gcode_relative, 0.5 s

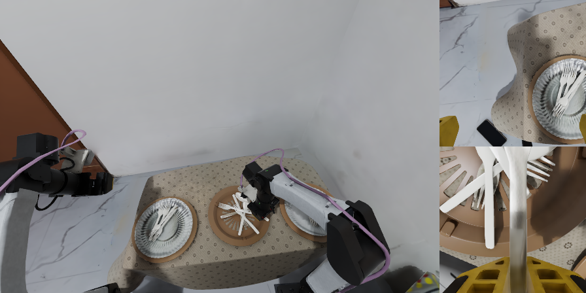R 249 -188 89, -3 -1 -100, 61 -79 -1, 10. L 279 360 303, 47 2 -88, 2 -100 -1, 94. Camera -47 -26 795, 69 -2 -73, -5 -100 -2

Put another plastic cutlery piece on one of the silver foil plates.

T1 G91 G1 X-0.7 Y1.6 Z0.1 A0.0 B-0.1 C0.0 S5.2
T2 G91 G1 X0.0 Y0.0 Z0.0 A0.0 B0.0 C0.0 S94.4
